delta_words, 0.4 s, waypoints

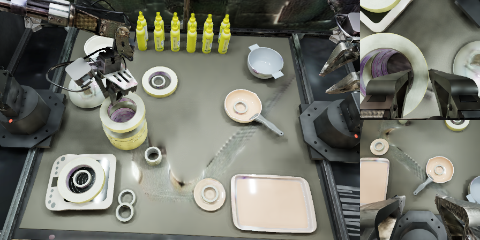R 340 462 351, -51 86 0, 0 0 100, 43. L -180 600 388, -29 92 -27, -70 -1 72, 23. Camera 730, 1 88 48, 100 -2 0

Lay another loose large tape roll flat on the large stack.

R right 0 tipaway 0 open 1 L left 3 down 3 near 3 cw 1 tipleft 1 close 13
